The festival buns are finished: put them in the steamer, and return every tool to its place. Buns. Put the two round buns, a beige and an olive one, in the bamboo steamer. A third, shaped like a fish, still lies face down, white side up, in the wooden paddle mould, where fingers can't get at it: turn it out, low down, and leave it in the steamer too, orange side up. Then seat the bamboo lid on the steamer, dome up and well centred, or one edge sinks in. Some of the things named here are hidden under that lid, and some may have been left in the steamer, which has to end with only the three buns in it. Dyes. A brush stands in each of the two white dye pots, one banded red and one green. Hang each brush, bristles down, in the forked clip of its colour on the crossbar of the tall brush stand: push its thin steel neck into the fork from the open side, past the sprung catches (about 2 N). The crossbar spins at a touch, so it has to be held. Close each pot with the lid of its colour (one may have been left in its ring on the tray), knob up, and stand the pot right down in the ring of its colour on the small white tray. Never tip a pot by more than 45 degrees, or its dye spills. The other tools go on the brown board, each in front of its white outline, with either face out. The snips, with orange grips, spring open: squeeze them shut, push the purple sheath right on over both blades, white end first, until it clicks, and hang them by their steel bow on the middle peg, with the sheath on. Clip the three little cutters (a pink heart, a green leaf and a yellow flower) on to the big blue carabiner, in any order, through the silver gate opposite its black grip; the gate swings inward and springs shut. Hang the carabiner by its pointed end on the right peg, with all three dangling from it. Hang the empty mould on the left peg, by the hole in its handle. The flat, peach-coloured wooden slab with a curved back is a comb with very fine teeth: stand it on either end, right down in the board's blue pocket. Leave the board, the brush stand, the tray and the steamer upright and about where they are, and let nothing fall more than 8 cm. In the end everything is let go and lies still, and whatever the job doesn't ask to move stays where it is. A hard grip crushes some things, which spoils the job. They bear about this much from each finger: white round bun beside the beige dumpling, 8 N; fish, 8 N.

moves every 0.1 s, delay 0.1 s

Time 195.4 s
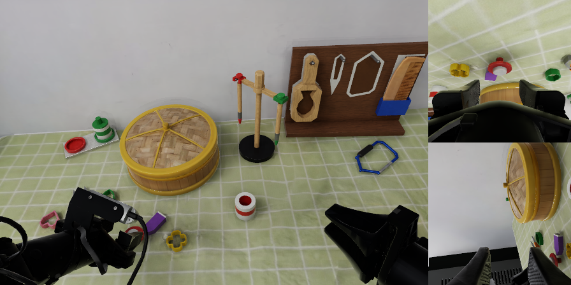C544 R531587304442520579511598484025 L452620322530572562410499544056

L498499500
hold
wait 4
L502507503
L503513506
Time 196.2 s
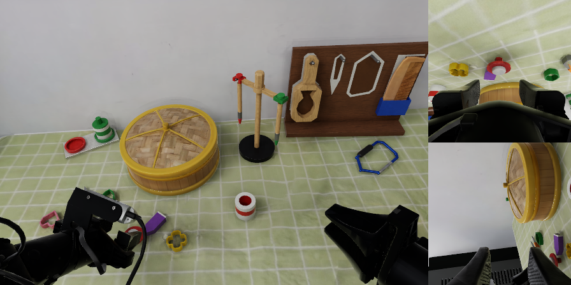C544 R531587304442520579511598484025 L452620322530572563410500543056

L503516506
L503517505
L504515503
L504513503
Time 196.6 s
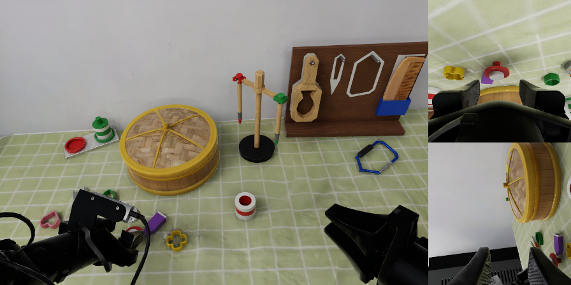C544 R531587304442520579511598484025 L452624324529571564409500542056

L504512502
L504511502
L504511502
L504511502
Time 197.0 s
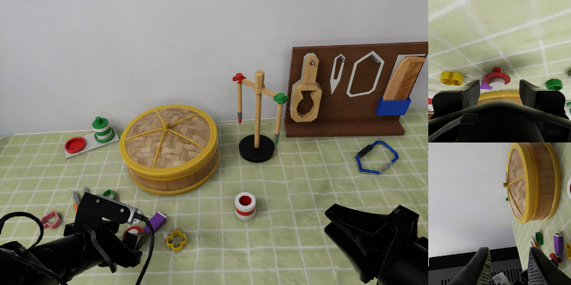C544 R531587304442520579511598484025 L452627325529571564409501541056

L503508502
L503505501
L503503501
L503503501
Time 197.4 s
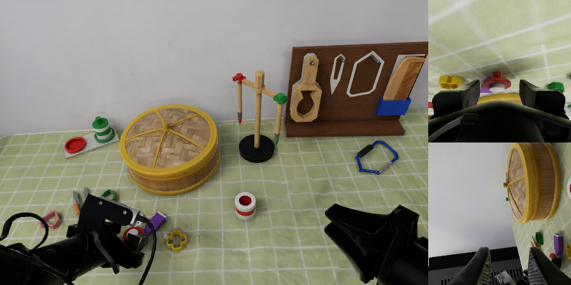C544 R531587304442520579511598484025 L452629325529571564409500542056

L502503500
L502503500
L502502501500502501494
L502501501500502501494
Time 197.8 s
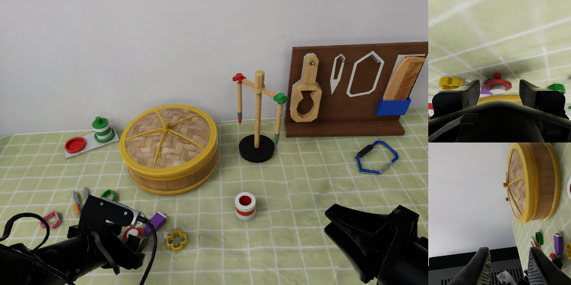C544 R531587304442520579511598484025 L453629325529572563409500542055

L501500502500501500493
L501499501500501500495
hold
hold
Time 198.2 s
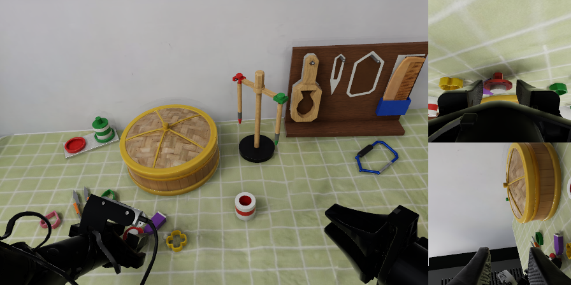C544 R531587304442520579511598484025 L453629326530572563410500543047

hold
hold
L499500500500499500494
L499500500500499500494
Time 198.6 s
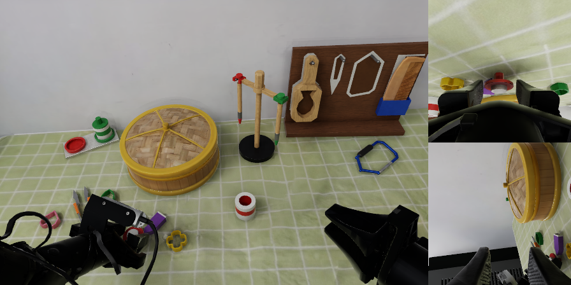C544 R531587304442520579511598484025 L453629325530572563410500544045

L499500500500500500488
L499500500500500500488
L500500500500500500488
L500500500500500500494
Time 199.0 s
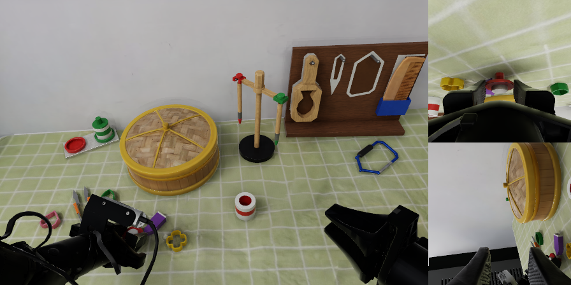C544 R531587304442520579511598484025 L453629325530572563410500544039

L500500500500500500494
L500500500500500500494
L500500500500500500504
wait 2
R498500500 L501486499
R497499500500499501500 L502472499499500499500
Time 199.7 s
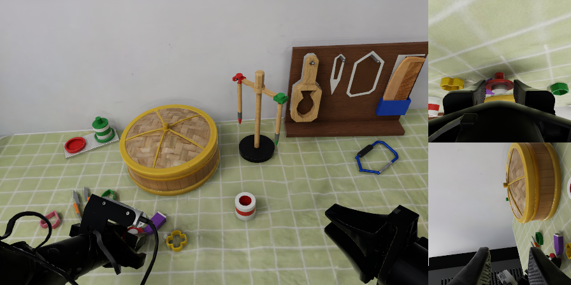C544 R531587304442520579511598484025 L453629325530572563410500544039

R496498501 L511465498496498492500
R495495501502499502500 L520466496493497485500
R493494502502499503500 L526472494490496480500
R493492503503499504500 L528476493490496478500
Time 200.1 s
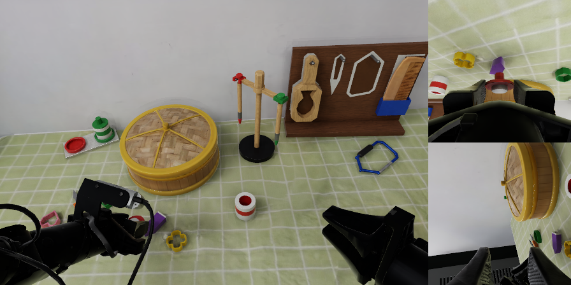C544 R530588304441520579511598483025 L457619325536571560410511541039

R491492502503499504500 L530478493490496477500
R490491502503498504500 L533477493491497476500
R489492502502498504500 L534476494491497475500
R488493503502498504500 L535475494491497475500
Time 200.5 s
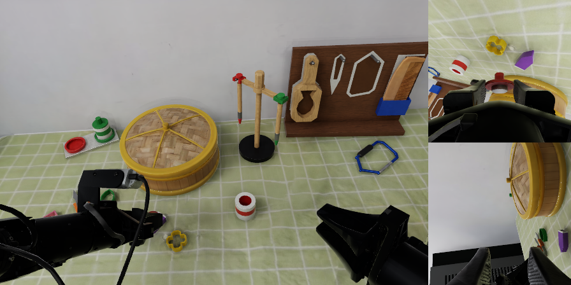C544 R528587305440517578509598485025 L466613323550567555413538533039

R487493503502498504500 L534475494491497475500
R486493503502498505500 L534475494491497475500
R486492503502497505500 L534474494491497475500
R486492503502497506500 L534473495491496475500
